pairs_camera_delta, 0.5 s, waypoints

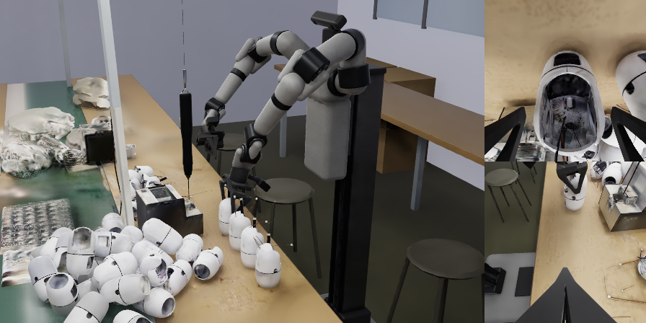R -98 -20 2090, 25 76 -60, -96 10 -28, 0. L -38 143 1835, -27 94 23, 33 32 -89, 89. Camera 857, 0 -94 -34

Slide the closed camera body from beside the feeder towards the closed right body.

R: position x=+0 y=+0 z=+0 | L: position x=+4 y=-21 z=-5 rotation rx=+0.0 ry=-0.7 rz=-0.4 grip=+1
